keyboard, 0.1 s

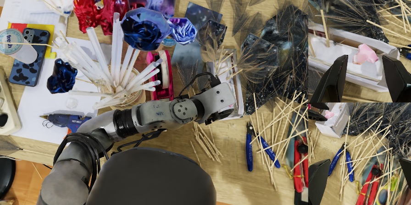R 360 523 -13, -29 58 76, 94 3 33, 82. L 181 632 143, 81 52 28, 34 -2 -94, 42. Camera 708, 0 98 22, 100 0 0

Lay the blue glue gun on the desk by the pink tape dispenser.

-
